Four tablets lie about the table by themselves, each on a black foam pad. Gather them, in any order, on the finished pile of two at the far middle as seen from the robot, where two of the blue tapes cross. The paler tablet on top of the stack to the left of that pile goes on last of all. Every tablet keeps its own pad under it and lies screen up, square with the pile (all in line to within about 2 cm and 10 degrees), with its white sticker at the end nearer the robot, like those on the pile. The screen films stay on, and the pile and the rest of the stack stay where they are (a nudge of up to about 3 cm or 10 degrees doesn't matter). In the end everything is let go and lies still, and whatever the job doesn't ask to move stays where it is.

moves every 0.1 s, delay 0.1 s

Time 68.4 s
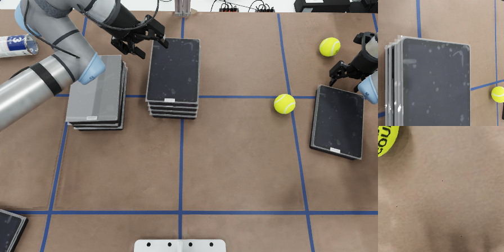C569 R644701361495598482596500473087 L479649361559581498581441497088

R497496465500506500500
R495490432500512500500
R493490408499520500500
R492492394499526500500
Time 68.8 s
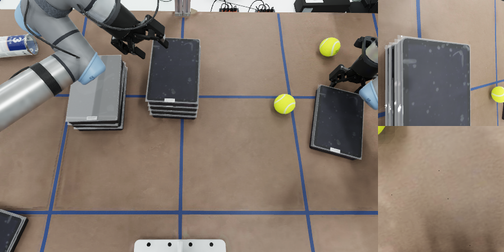C569 R644700355494598482595500469087 L479649361559581498581441497088

R500500500500500500500
R500500500500500500500
R501500508
R501499506
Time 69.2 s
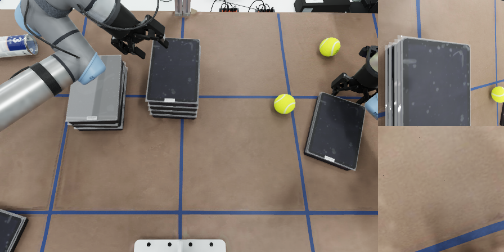C569 R643700349493598483593500464087 L479649361559581498581441497088

R502498503
R502498502
R502498501
R502499501
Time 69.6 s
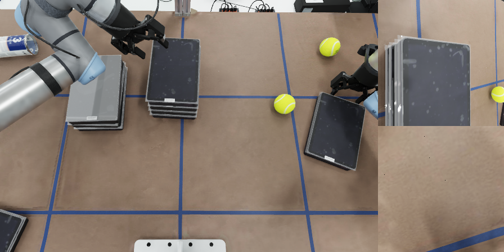C569 R643700350494598482594500466087 L479649361559581498581441497088

hold
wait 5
R495503506500501500500
R492507513499502500500
R491506511
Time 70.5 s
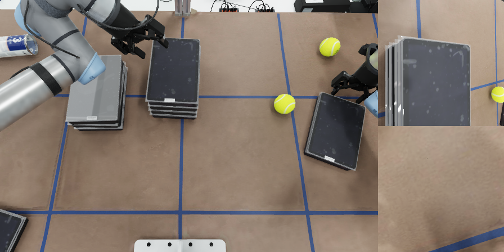C569 R643700350494598483594500465087 L479649361559581498581441497088

R492506507
R488498471500508500500
R484491436500513500500
R481492411500521500500
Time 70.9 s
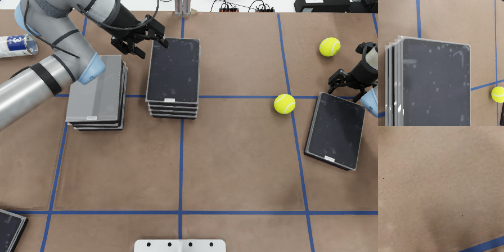C569 R642701352493598482593500463087 L479649361559581498581441497088

R480494397500527500500
R469497402499520500500
R458499411500510500500
R450499418500502500500
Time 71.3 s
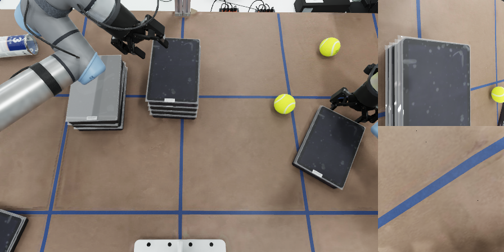C569 R636699329490598484584500446088 L479649361559581498581441497088

R446499423500497500500
R437499427500486500500
R430499429500477500500
R438499438500476500500
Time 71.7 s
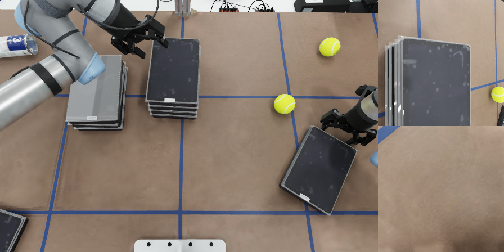C569 R625699313490598484584500446088 L479649361559581498581441497088

R448500445499478500500
R500500500500500500500
hold
R509500509500504500500
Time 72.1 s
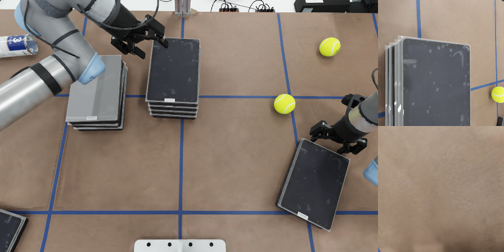C569 R616699304492598483590500456088 L479649361559581498581441497088

R510500510500504500500
R506500506
R503500503
R502500501
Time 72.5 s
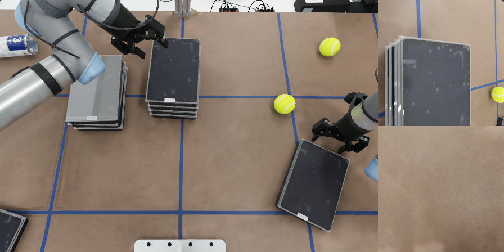C569 R618699306491598483588500453087 L479649361559581498581441497088

hold
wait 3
R500488499 L509503491502505501500
R500477499 L518506483505510501500
R496455487503500504500 L538512464511520503500
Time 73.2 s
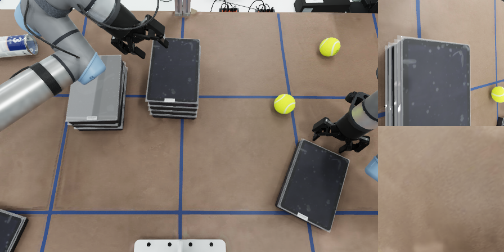C569 R618698306491598483588500453087 L480649361559581498581441496088

R494437475506501508500 L557519446516529503500
R487440448513502516500 L573524431520537504500
R488453451512502515500 L561521442517531503500
R483464431517502522500 L568522437518535503500
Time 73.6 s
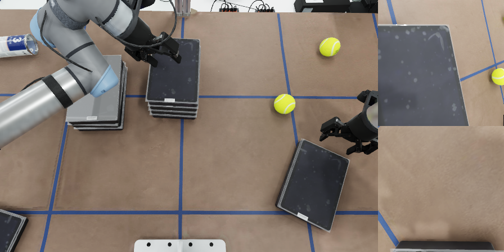C569 R617687301485598488588507453087 L490652351556583496579445473088

R482466423520503525500 L571522435519536502500
R480463414523503529500 L577524430520539502500
R481457410525505531500 L580525428520540502500
R481451409526505532500 L580525428519541502500
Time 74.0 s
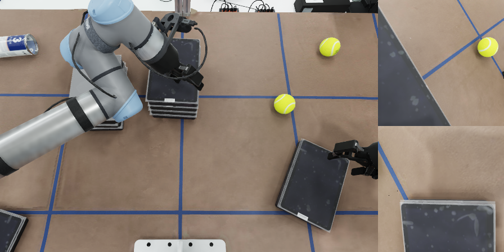C569 R613680284468595504584531455087 L506658337552585493568454443088

R485467425522503524500 L583525424520543501500
R488483442518501515500 L587526420520546501500
R493492464511501508500 L591528416521548501500
R496498479506500504500 L594530413521550501500
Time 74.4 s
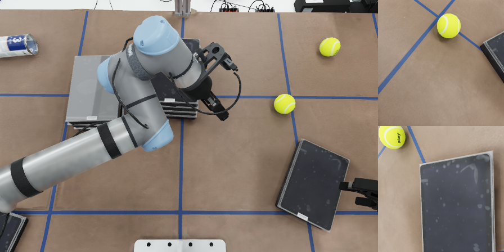C569 R609673265450583523574555462087 L526663320548587490543467416088

R498500489503500502500 L596530411521551500500
R499500494 L597530410520552500500
R500500497 L595530411519552499500
L594530412518552499500
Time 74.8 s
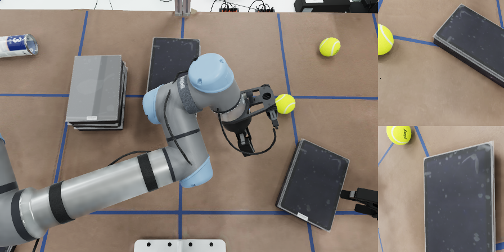C569 R608672261448581526573559464087 L548670300543589487504483402088

L582527424515545498500
L571524435512539498500
L550517454508527499500
L533511469505517499500
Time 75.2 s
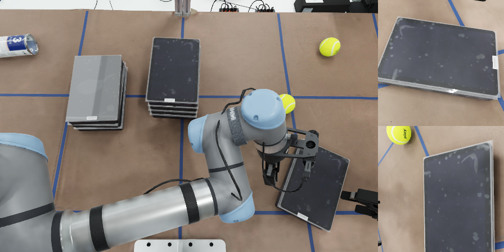C569 R608672260447581526573559464087 L568677283538591483467496406088

L519506481503510500500
L510503488501505500500
L506502492
L503501493
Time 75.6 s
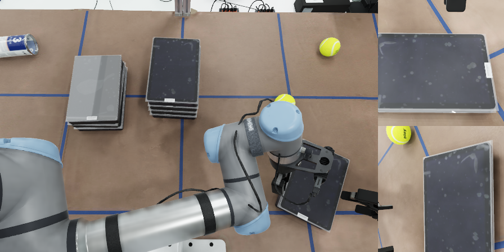C569 R608672260448581526573559464087 L574679278536591482457500410088

L502501495
L501501496
hold
hold
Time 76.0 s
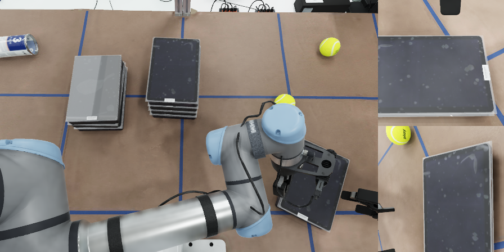C569 R609672260448581526573558464087 L575679277536591482455500410088

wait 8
R499514499 L500507501
R498529497 L500515501
R498545497 L501530501
R499557497 L501542500
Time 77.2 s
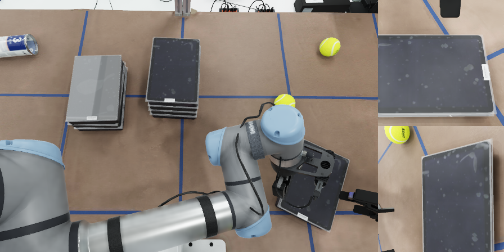C569 R608675260447581526573559464087 L574681277536591482456499410088

R500547498 L503545499
R500534499 L503545498
R500523499 L503536497
R500516500 L502527497
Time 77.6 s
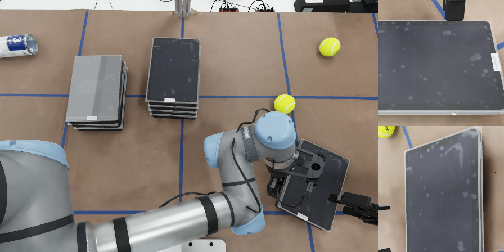C569 R608686260447581526573559464087 L574691277536591482456500410088

R499519501 L503526496
R498524501 L505527496
R497520502 L506522496
R496515502 L507517495
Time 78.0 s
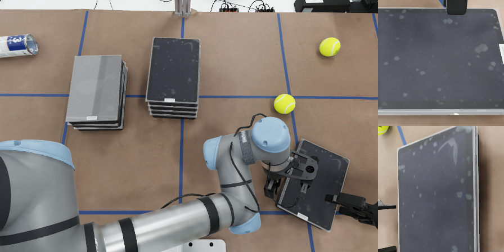C569 R607691260447581526573559464087 L574698277536591482456500410088

R495509503 L508510494
R494505504 L509505494
R493502505 L510501493
R492500505 L512499492
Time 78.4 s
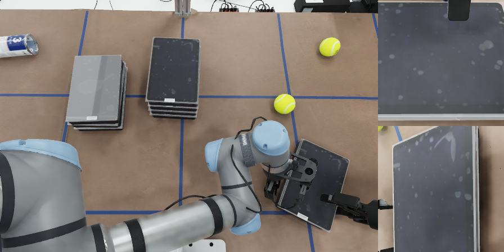C569 R606693260447581526572559464087 L576701277536591482456500410088

R492499504 L512497491
R492498504 L511496491
R494498503 L509496492
R495498502 L508496492
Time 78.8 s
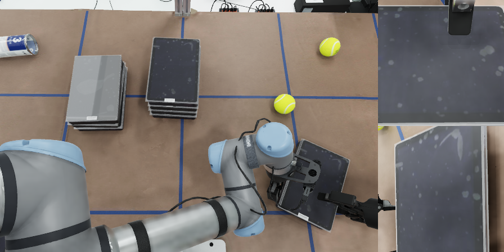C569 R604693261447581526573559464087 L578701276536592482456500410088

R497497502 L507495493
R497495501 L507493493
R498490501 L507488493
R498485501 L507482493
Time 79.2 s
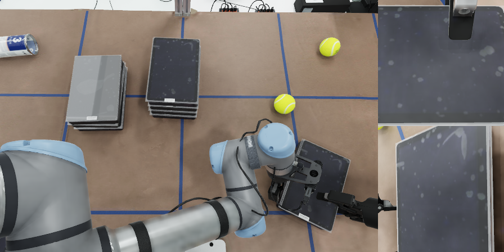C569 R603693261448581526573558464088 L578701276535592482456499410088

R498478501 L507476493
R497472502 L506471494
R497470502 L506469494
R497470502 L506468495
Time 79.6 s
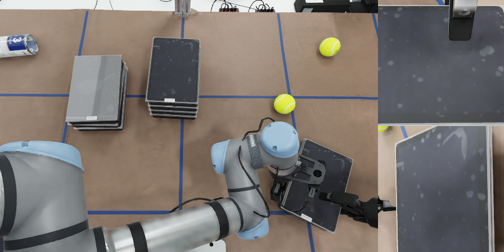C569 R604689261448582525573558464088 L578697275535592482456499410088

R497477502 L505475495
R497483502 L505481495
R497489502 L506487495
R497493502 L506491495
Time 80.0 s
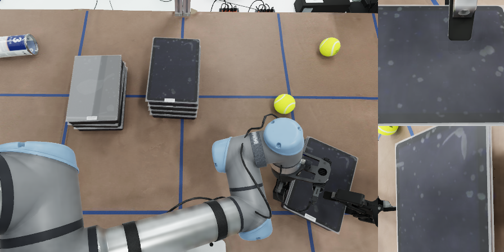C569 R604685261448582526573558464088 L578692275535592482456499410088

R497495502 L506493495
R497496502 L506494495
R497496502 L506494495
R497496502 L506494495
R497496502 L506494495
R497496502 L506494495
R497496502 L506495495
R497496502 L506495495
R497496502 L506495495
R497496502 L506495495
R497496502 L506495495
R490493506501499501500 L498491498
R483489511 L491488502500500498500
R469482519501497501500 L476481509500498498500
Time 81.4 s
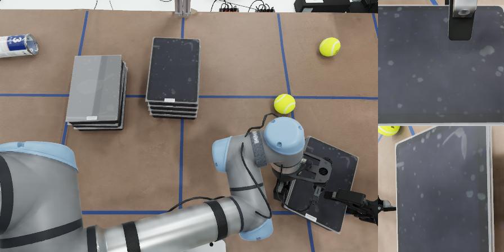C569 R603683261448582525573558464088 L578691275535592482457499410088

R458477526501496501500 L464476514500497498500
R449472531501495501500 L454472518499496499500
R444468535501495501500 L448469521499495499500
R440467537500495501500 L445467523499495499500
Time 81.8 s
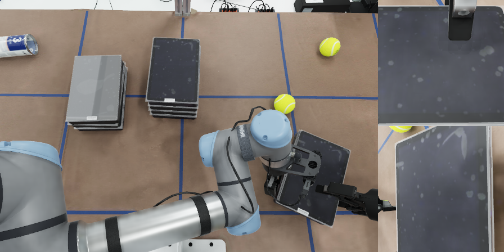C569 R595679266448582524574558466088 L569687279536592484459500409088

R439466538500495501500 L443467525499495499500
R438466538500495501500 L443467525500495499500
R438466538501494501500 L443467526500495499500
R437466538501494501500 L442467526500495499500
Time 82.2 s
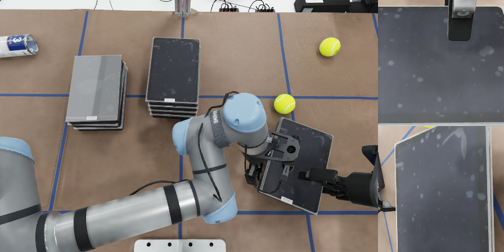C569 R582673274447582521576558469088 L555680286537592485463500407088

R437465538501494501500 L442467526500495499500
R437465538501494501500 L442467526500495498500
R437465538501494501500 L443467526500495498500
R437466537501494501500 L443468527499495498500
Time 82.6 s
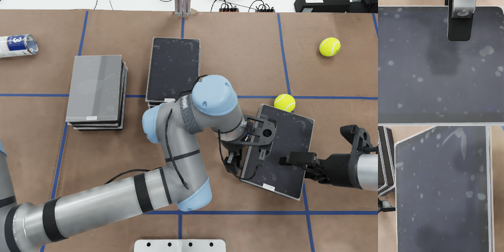C569 R567666283446582519577558473088 L540673293537592487468500405088

R437466537501494501500 L443468527499495499500
R437466537500494501500 L443468527499495499500
R437466537500494501500 L443467527500495499500
R437466537500494501500 L443467527500495499500
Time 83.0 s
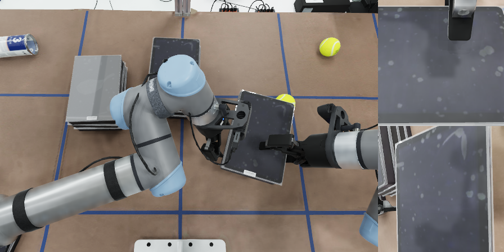C569 R553659291445582516578558477088 L526666300538592489473500404088

R437467537500494501500 L443467528500495499500
R436468538501494500500 L443468529500495499500
R437469539501494500500 L443469529500495499500
R439477545501494500500 L446478536500495499500
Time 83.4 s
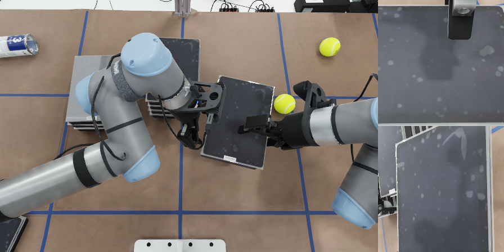C569 R539652300444582514579558481088 L511660308539592490477499403088

R441486551500494501500 L448486542500494499500
R444492555500494501500 L451493546500494499500
R445496557500493501500 L453496548500494498500
R446496557500493501500 L454497549500495498500
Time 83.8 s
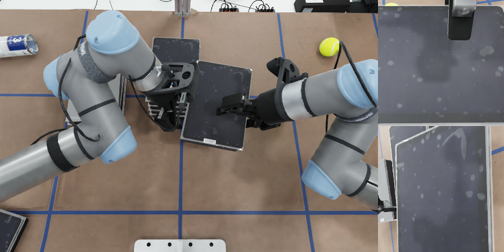C569 R525649311443582511580558484088 L497656317539592493483499402088

R446496557500493501500 L454498549500495499500
R446497557501493501500 L454498549500495499500
R446497557501493501500 L454499550500495499500
R450503558501494501500 L459505552501495499500
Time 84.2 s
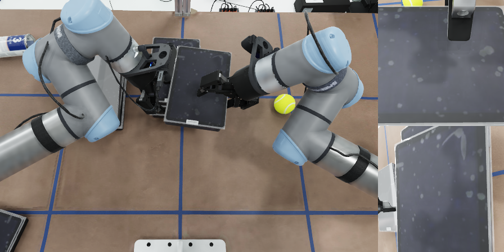C569 R513649325443582508581558489088 L485656329539592494488499401088

R454510560501494501500 L463512554501495499500
R459513557500494501500 L468515552501496499500
R462514554500494501500 L472516549500496499500
R469514544500495501500 L480516540500497499500
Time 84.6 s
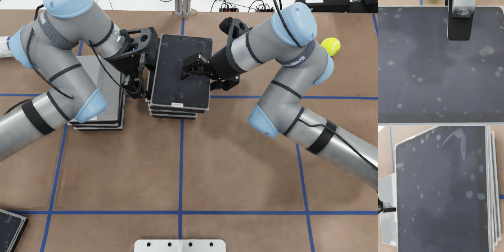C569 R503652339443582505581558492088 L474660342540592497492500400088

R475515534500496501500 L486515531
R483517522 L494518520
R488520513 L500520512
R492515507 L504515506
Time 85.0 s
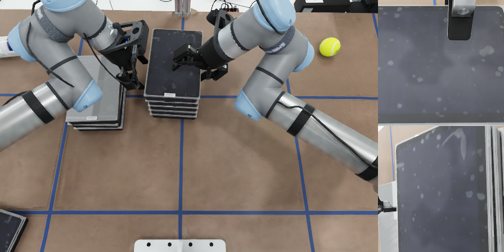C569 R498657348442582503582558495088 L469665350540592497495499400088

R494510503 L506510503
R495506500 L507505500
R495502499 L507502498
R495499498 L507500498
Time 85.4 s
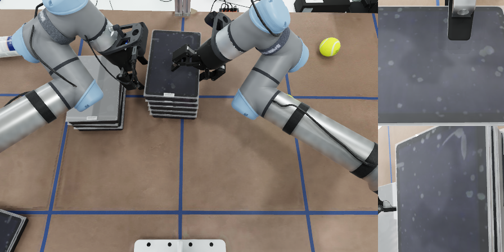C569 R497660349442582503581558495088 L468668352540592498496499400088

R495498498 L507499498
R496497498 L507499498
R496497498 L507499498
R496497498 L507499498
R496497498 L507499498
R496497498 L507499498
R496497498 L507499498
R496497498 L507499498
R498499498 L505500498
R500501499 L503502499
R503502499 L499503499
R507503499 L495504500
R511503499 L492503500
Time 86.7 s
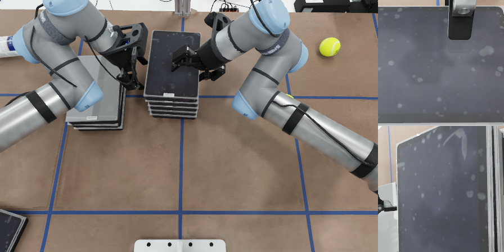C569 R497661349442581503581558495088 L468668352540592498495500400088

R514503499 L489503500
R513493500 L489490501
R511482501 L491477501
R508463501 L476462488
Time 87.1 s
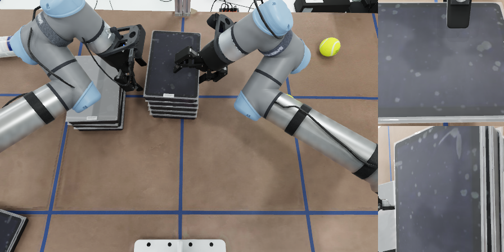C569 R499661349442581503581559496087 L466669351541591497494499400088

R506449500 L460453473501501501500
R505444501 L436472456501502502500
R504443501 L418493442501503504500
R503458501 L406507434501504504500
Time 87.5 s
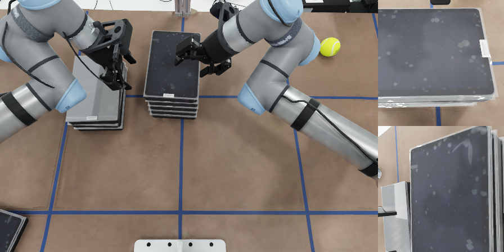C569 R499650349441581503581559496087 L458660346540592497494500400088

R503472501 L400513430501504505500
R502484501 L398514428502504505500
R502491501 L397514427502504505500
R501495501 L397513426502504504500
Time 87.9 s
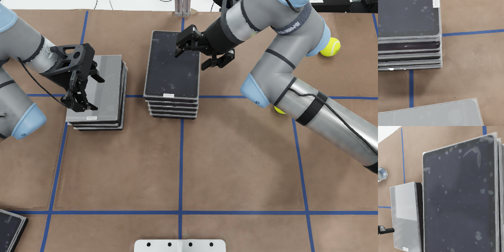C569 R500643349442581503581558496087 L434663330536593497491500400088

R501497501 L398513426501504504500
L399513425501505504500
L399514425501505504500
L398514425501505504500
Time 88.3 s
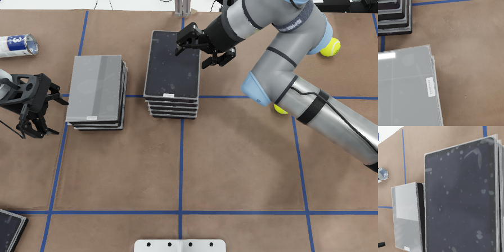C569 R500641349442581503581558496087 L409666312533594497488501401088

L398514425501505504500
L398514425501504504500
L397514424500504505500
L397513424500504505500
